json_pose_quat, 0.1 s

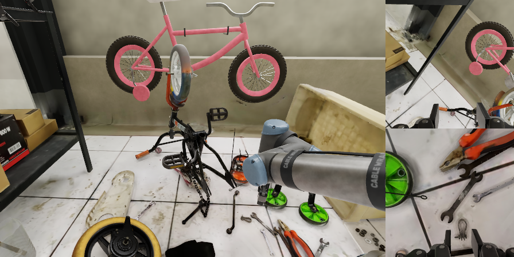R 375 -359 122, 0 0 -100, -87 50 0, 28. L 444 283 736, 84 4 -55, 38 -76 52, 48. Camera -127 -11 705, 88 -15 -45, -17 -99 0
{"right": {"position": [0.375, -0.359, 0.122], "rotation": [0.000, 0.500, -0.866, 0.001], "gripper": 0.028}, "left": {"position": [0.444, 0.283, 0.736], "rotation": [0.148, 0.823, 0.310, 0.453], "gripper": 0.048}}

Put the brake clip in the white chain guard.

{"right": {"position": [0.367, -0.361, 0.076], "rotation": [0.001, 0.500, -0.866, 0.000]}}
